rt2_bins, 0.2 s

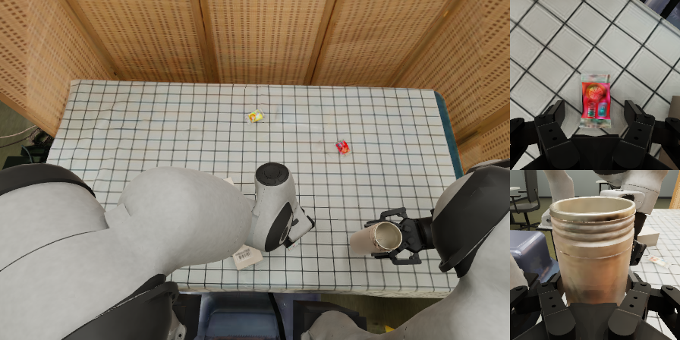R 251 -316 148, -14 94 -30, 99 15 0, 63. L 271 -108 20, -24 -19 -95, -64 77 0, 67. Camera 149 -17 863, 36 1 -93, 5 -100 1

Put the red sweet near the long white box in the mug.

0 128 128 128 128 128 128 186 128 127 127 128 128 128 64
